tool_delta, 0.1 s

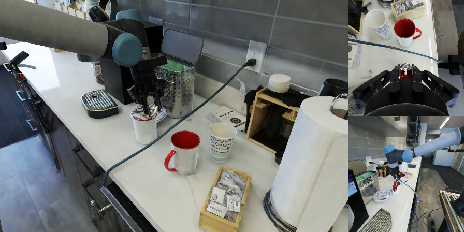R -68 395 674, 23 93 -28, -76 0 -65, 34. Camera 545, 1 53 84, 100 -1 0

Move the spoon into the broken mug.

R500500499500500500471
